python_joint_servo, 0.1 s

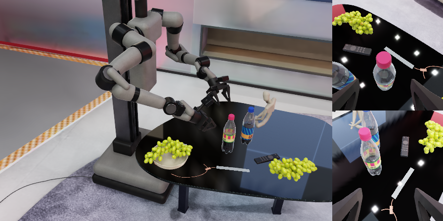R joints 14 89 -7 -133 52 7 -16, 456 -197 293, 55 61 -57, 74 -67 0, 64. L joints 9 35 -28 -137 18 49 1, 472 11 285, 64 -51 -57, -62 -79 1, 64. Torso joints 440. Base. Camera 745 -1478 1247, -30 77 -56, 93 37 0
right.servo_j([0.243, 1.554, -0.123, -2.315, 0.906, 0.121, -0.280])
right.gripper.move(0.064)
left.servo_j([0.163, 0.607, -0.490, -2.391, 0.316, 0.850, 0.019])
left.gripper.move(0.064)
torso.move(0.440)
base.move(0.000, 0.000, 0.000)

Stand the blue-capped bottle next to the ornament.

finish()
